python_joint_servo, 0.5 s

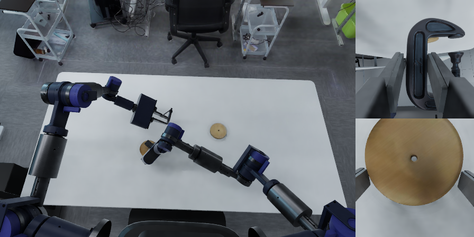R joints 149 -103 -139 -62 30 88 15, 398 149 58, 24 26 -93, 79 -61 3, 89. L joints -14 82 -104 67 -63 57 -38, 548 88 111, -13 -87 -48, 97 -20 11, 23. Camera 17 15 1236, 44 1 -90, 5 -100 1
right.servo_j([2.592, -1.797, -2.422, -1.079, 0.531, 1.536, 0.270])
right.gripper.move(0.089)
left.servo_j([-0.238, 1.423, -1.809, 1.161, -1.100, 0.990, -0.671])
left.gripper.move(0.023)

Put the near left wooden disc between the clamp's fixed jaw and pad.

right.servo_j([2.572, -1.698, -2.423, -1.196, 0.604, 1.553, 0.132])
right.gripper.move(0.048)
left.gripper.move(0.000)
